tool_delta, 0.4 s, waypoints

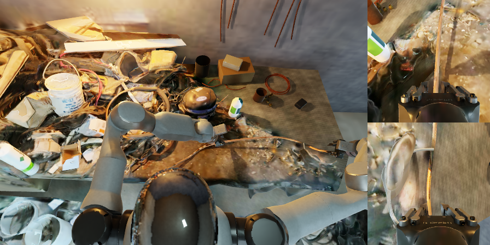R 778 1114 467, 4 92 40, 24 -40 89, 29. L 222 1117 518, 48 84 25, 18 18 -97, 30. Camera 1166, 0 87 49, 100 0 0

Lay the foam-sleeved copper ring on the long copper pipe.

R602526411490538513501 L465459410498503497501
